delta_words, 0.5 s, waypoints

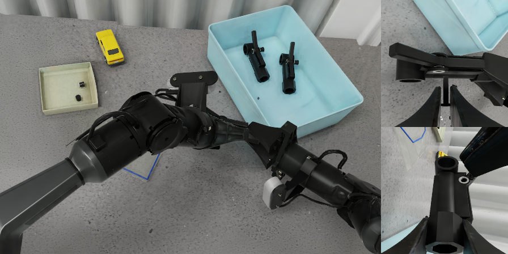R 185 585 333, -69 23 69, -18 -97 14, 30. L 107 561 320, 54 76 36, 84 -47 -28, 7. Camera 714, 9 86 51, 99 -11 0

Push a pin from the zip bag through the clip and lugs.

R right 0 tipaway 0 close 30 L left 2 down 6 away 3 tipleft 1 close 7
